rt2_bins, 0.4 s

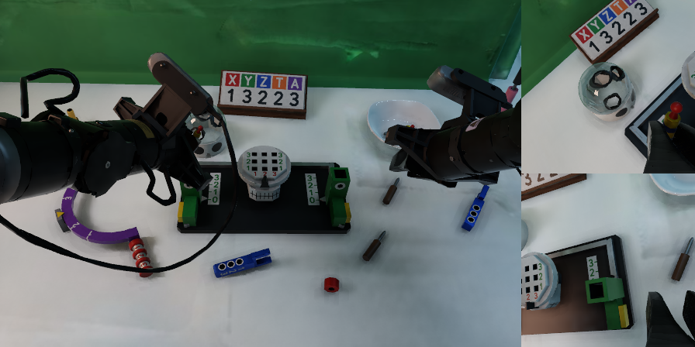R 415 -173 118, 53 26 -81, -11 -92 -37, 20. L 438 118 129, 73 -30 -62, -59 -74 -33, 8. Camera 17 30 537, 67 -1 -75, 1 -100 3

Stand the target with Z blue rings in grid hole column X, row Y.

0 120 128 128 125 126 133 201 137 106 123 82 118 144 255
